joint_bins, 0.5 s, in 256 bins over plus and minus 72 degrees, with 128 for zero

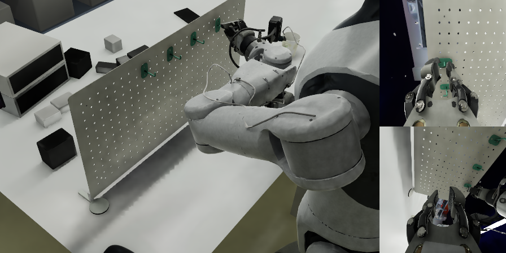R joints -87 -31 27 -119 -166 9 62, 350 -198 171, 99 11 -7, 3 30 95, 25. L joints 20 -100 3 -76 117 6 -63, 490 -237 331, 90 -44 -3, -3 0 -100, 14. Camera -142 739 989, 46 -58 -67, -78 -63 0

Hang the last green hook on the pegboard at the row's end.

128 128 128 128 128 128 128 56 128 127 128 133 129 130 131 0
